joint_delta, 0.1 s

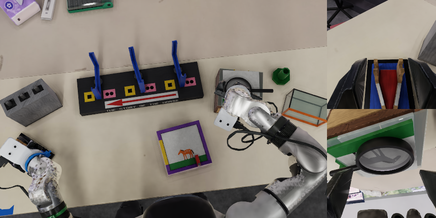R joints -74 -73 66 -8 -36 -13 75, 343 -217 114, 45 -27 -85, 53 85 1, 80. L joints -6 29 30 -15 -54 49 50, 264 407 66, 53 70 -49, 79 -61 -2, 47. Camera 70 17 958, 28 -3 -96, -11 -99 0

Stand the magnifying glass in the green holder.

R509511509523483495479501 L500501504498494503499501
